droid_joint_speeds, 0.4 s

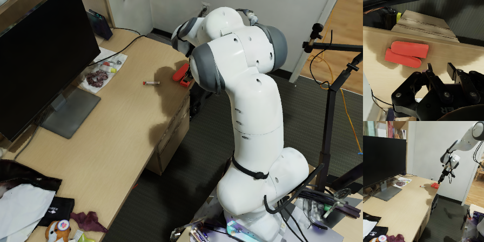R joints -26 27 -12 -118 49 146 -99, 512 -350 101, 33 16 -93, -39 92 2, 38. Camera 8 326 1092, 33 -41 -85, -79 -61 -1

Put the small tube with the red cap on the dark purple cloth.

[0.22, 0.15, -0.05, 0.28, -0.39, -0.11, 0.35, 0.31]
